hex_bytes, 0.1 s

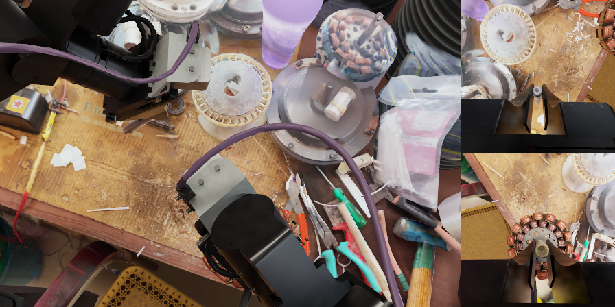R 8 572 82, -39 73 56, 76 -9 65, 15. L -92 574 246, 63 78 1, 1 1 -100, 14. Camera 748, 0 95 30, 100 0 0

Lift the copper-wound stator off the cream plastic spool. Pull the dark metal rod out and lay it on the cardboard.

7C683277F7F9826818FFF7A98308247F578081AFFF
